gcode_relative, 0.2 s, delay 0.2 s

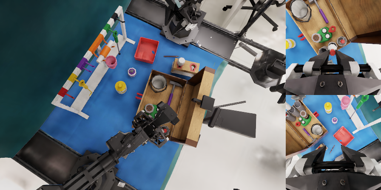R 3 -254 281, 25 43 -87, 87 -49 0, 49. L -138 128 173, -11 -33 -94, -94 33 0, 18. Camera -118 201 891, 12 -22 -97, -87 -49 0

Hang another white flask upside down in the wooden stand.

T1 G91 G1 X-13.1 Y23.2 Z6.5 A7.4 B0.2 C-2.8 S50.2
T2 G91 G1 X1.0 Y-1.4 Z-0.5 A-2.8 B4.8 C5.7 S3.2
